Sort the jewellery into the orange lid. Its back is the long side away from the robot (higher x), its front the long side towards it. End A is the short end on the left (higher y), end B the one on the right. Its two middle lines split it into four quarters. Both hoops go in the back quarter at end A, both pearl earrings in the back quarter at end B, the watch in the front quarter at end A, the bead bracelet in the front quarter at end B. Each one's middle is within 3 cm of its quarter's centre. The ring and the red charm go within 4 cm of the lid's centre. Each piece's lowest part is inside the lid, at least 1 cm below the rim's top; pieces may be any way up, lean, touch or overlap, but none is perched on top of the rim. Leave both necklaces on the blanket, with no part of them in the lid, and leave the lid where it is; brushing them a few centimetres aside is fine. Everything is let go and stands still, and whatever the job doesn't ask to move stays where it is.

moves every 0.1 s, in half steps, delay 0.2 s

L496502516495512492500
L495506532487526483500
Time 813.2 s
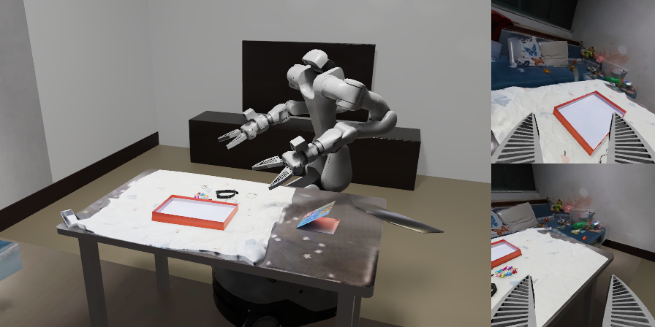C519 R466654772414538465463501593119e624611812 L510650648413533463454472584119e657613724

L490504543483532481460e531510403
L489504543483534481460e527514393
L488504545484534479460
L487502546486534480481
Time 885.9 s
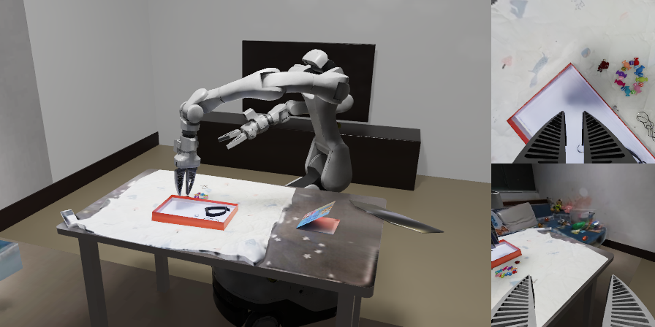C519 R466654772414538465463501593119e624611812 L432675667487599497584512553027e517552668

L523500549501504492500
L521506546501502492500
L527512555502502490500
L527516559502502490500e491518524
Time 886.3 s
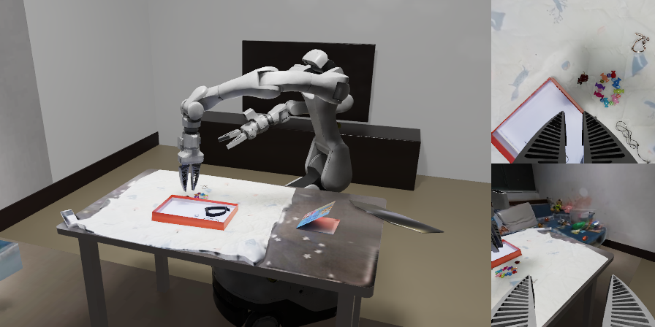C519 R466654772414538465463501593119e624611812 L436675679493600499586507551027e516552673

L523514547501502492500e493518519
L517514519
L510518508
L507524505
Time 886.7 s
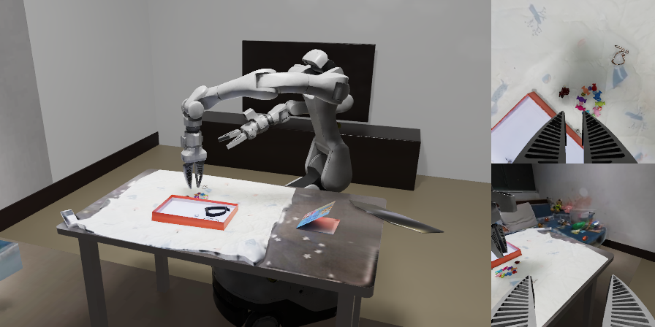C519 R466654772414538465463501593119e624611812 L440677689498600501587501550027e515554677

L506526507
L508522507
L507518505499500497500
L508516503
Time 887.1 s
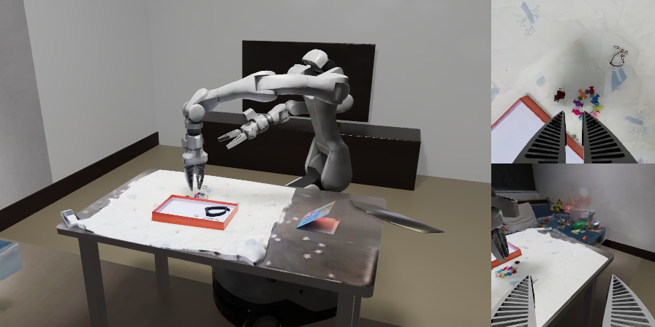C519 R466654772414538465463501593119e624611812 L441681691498600501587501550027e514556678

L506516502
L506516500
L504516499
L504514499
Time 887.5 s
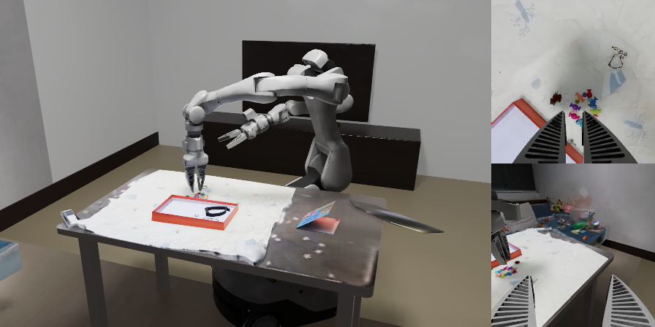C519 R466654772414538465463501593119e624611812 L442683692499600501587500550027e514558679

L504510499
L503504499
hold
L501502498
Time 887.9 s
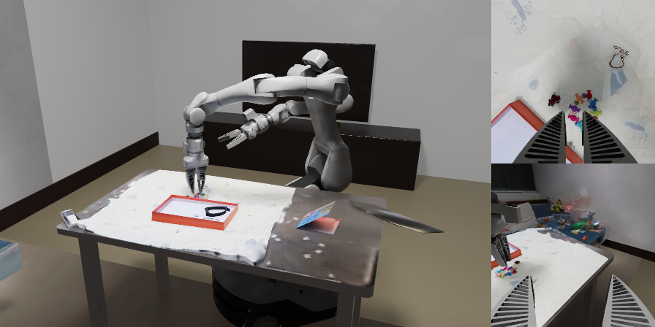C519 R466654772414538465463501593119e624611812 L442685693499600501587501549027e513559679

L501502496
L503502497
L503502497
hold
